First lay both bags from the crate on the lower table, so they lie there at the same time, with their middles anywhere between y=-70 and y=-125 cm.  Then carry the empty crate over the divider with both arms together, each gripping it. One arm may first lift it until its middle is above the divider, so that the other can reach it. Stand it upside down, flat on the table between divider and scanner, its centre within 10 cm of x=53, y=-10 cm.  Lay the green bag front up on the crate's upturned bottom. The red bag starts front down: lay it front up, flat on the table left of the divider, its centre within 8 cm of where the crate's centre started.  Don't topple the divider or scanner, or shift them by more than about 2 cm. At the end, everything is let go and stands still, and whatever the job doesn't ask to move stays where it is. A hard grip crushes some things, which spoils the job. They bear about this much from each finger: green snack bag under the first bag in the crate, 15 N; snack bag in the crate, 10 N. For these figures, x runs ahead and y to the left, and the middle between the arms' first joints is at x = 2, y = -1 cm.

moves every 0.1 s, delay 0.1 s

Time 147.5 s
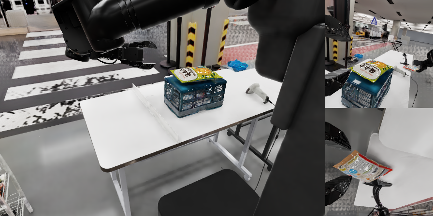C534 R725654517554560559540420544057e686555421 L493577473571526566495595468063e467524369

R502527505503503498500
R508518510501502498500
R515514516
R519510521
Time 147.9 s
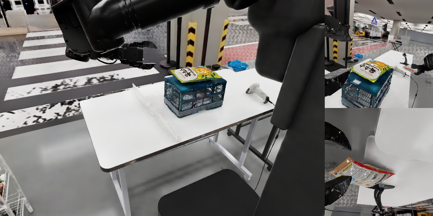C534 R728665521557557559540418541057e678561432 L493577473571526566495595468063e467524369

R522505522
R522504521
R520504519
R514503513
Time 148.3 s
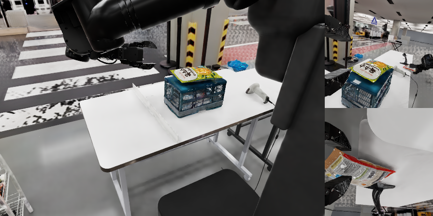C534 R735667528557557559540418541057e674561442 L493577473571526566495595468063e467524369

R507497505
R502493501
R502490501503500498495
R503488501505500496495
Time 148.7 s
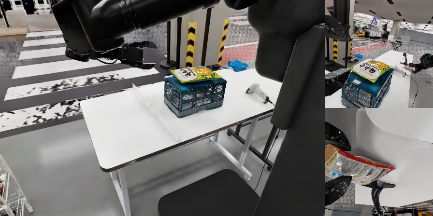C534 R737665530558555560539417540056e673561446 L493577473571526566495595468063e467524369

R502488500505500495495
R500489499504500495495
R500489500504500495495
R501488501505500496495
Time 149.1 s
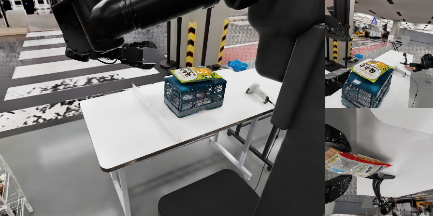C534 R737659531562546564532411533050e674561443 L493577473571526566495595468063e467524369

R501493500503500498495
R501498498500500499495
R500499499500500499495
R500500500500500500495
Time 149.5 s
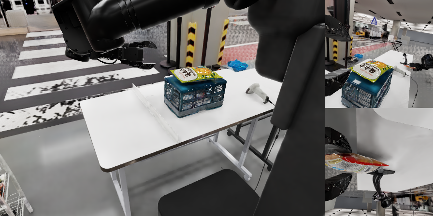C534 R738658530562544564531410532045e674561441 L493577473571526566495595468063e467524369

R500500500500500500495
R500499500500500500495
R500499500500500500495
R501500500500500500495
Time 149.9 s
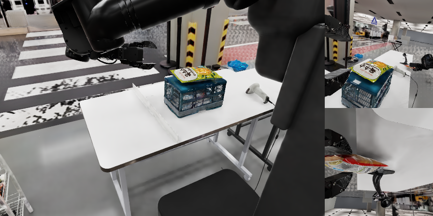C534 R737658530562544564531410532039e674561441 L493577473571526566495595468063e467524369

R501500500500500500495
R500500500500500500495
R499500501500500500495
R500500501500500500495
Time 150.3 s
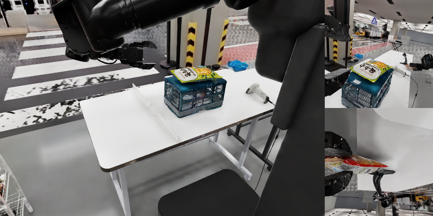C534 R738658530562544564531410532034e674561441 L493577473571526566495595468063e467524369

R500500500500500500495
hold
hold
hold
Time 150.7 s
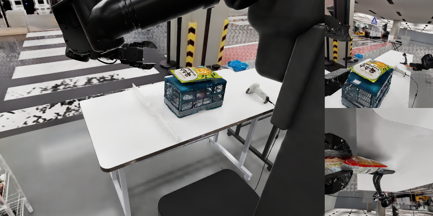C534 R737658530562544564531410532030e675561441 L493577473571526566495595468063e467524369

hold
R500498500500500500495
R500497500500500500495
R501496500500500500495
R502495501500500499506
R502492502
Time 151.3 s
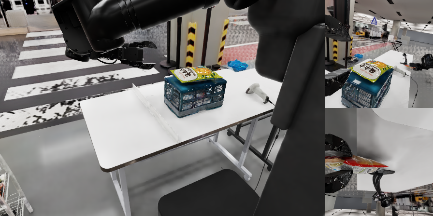C534 R737657530562545564531411532028e676561440 L493577473571526566495595468063e467524369

R500490503502500498500
R500486504504500497500
R499483504504500496500
R493482505504498496500
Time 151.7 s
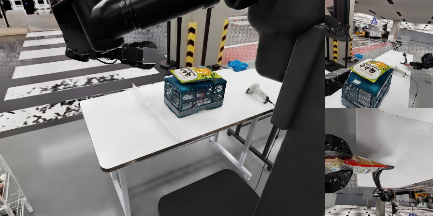C534 R737651532564539566527408528028e678561436 L493577473571526566495595468063e467524369

R489480507505495497500
R481478508505490497500
R475475508504486497500
R468472510504482498500
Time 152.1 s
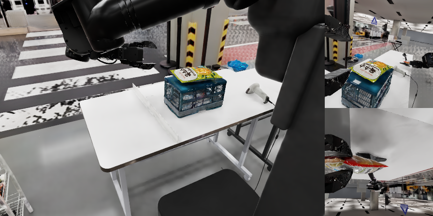C534 R730643534556533576520406526028e682558430 L493577473571526566495595468063e467524369

R463470511505480498500
R461471510504479498500
R460472510504478498500
R459471509504479498500
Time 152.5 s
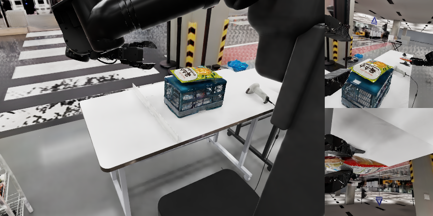C534 R711630540528526592509403524028e692550423 L493577473571526566495595468063e467524369

R458472508503479498500
R453472507503479499500
R452473506503480499500
R448474505502481500500
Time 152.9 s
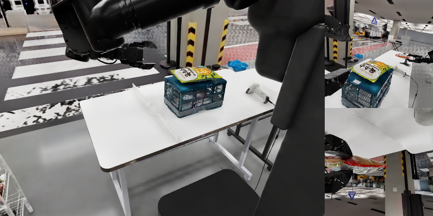C534 R692619542501522598501402522028e700541423 L493577473571526566495595468063e467524369

R446474504501481500500
R441474502501481500500
R440475501501481500500
R439476501500481500500
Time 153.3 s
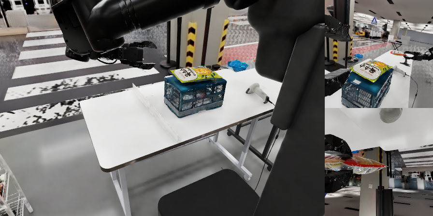C534 R668610543474522594495402521028e705533426 L493577473571526566495595468063e467524369

R440475502500481500500
R439474501501481501500
R440475500501482501500
R440477498500482500500
